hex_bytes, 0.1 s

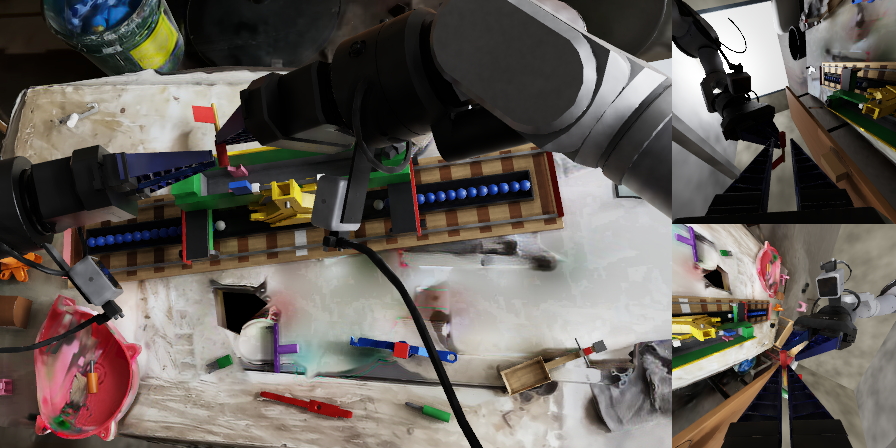R -195 533 238, -85 52 -4, -50 -84 -22, 9. L -218 537 219, 96 21 21, -24 96 16, 26. Camera 855, -16 95 27, 99 17 0

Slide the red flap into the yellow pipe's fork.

800800800800800800FFF7FB800810800800800BFC
